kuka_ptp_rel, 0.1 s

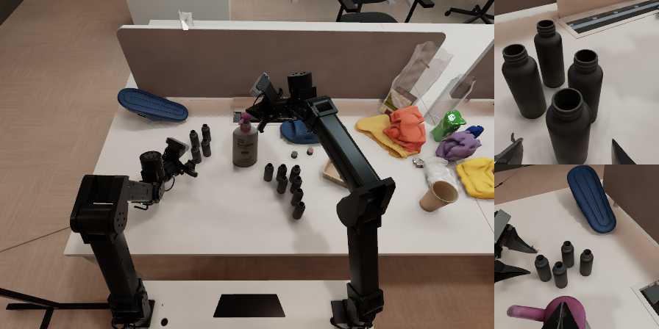R joints 20 125 131 -39 -40 -25, 513 2 278, 37 82 -44, 91 -41 0, 0. L joints 0 112 51 40 27 12, 497 212 69, 81 -47 -35, -50 -87 1, 54. Camera -85 21 863, 57 -2 -82, 0 -100 2

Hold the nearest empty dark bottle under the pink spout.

L: PTP_REL {A1 -0.25, A2 2.14, A3 1.31, A4 1.18, A5 -0.13, A6 -0.21}
L: GRIP(53.7)
